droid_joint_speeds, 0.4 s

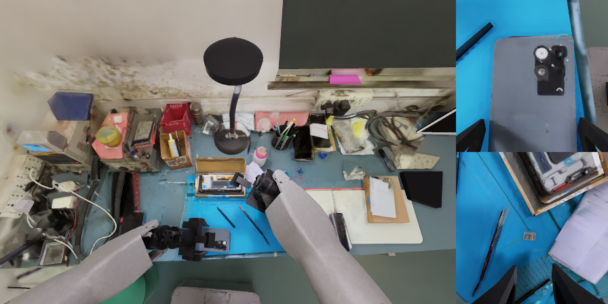R joints -28 -25 46 71 30 -51 65, 592 -142 96, 4 7 -100, 90 -43 0, 32. L joints 28 35 -71 -79 6 18 39, 445 34 28, 0 -54 -84, -100 0 0, 84. Torso joints -116. Base. Head 0 63. Camera 456 -52 760, 43 3 -90, 6 -100 0

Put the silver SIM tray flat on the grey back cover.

[0.15, 0.16, -0.27, -0.15, 0.17, 0.08, -0.10, 0.65, -0.06, 0.30, 0.22, -0.50, 0.19, 0.27, -0.10, 0.06, 0.000, 0.000, 0.000, -0.002, 0.00, 0.00]
